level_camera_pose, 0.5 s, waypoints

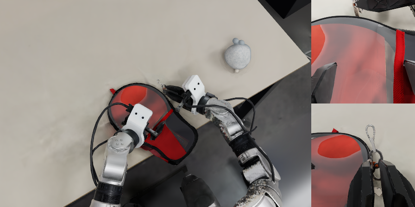R 33 803 332, -82 26 51, 55 17 81, 7. L -9 811 255, 47 57 67, 83 -5 -55, 68. Camera 844, 0 94 34, 100 0 0
R508701333418526551555517581007 L498703314547557567583495445068

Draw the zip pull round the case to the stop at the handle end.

R518700317409519538541518589000 L497706312546561565584494446068
